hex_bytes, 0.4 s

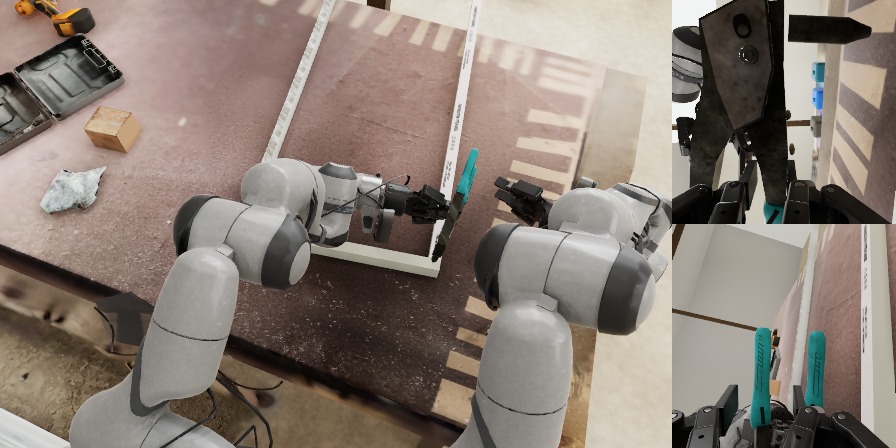R 366 1009 724, -73 13 68, 24 97 8, 49. L 272 1076 704, 97 7 -21, -6 100 3, 28. Camera 1220, 0 85 53, 100 0 0

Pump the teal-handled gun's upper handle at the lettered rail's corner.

84486E98F8B683481E6E07F59077F37FA7FC80CFEF
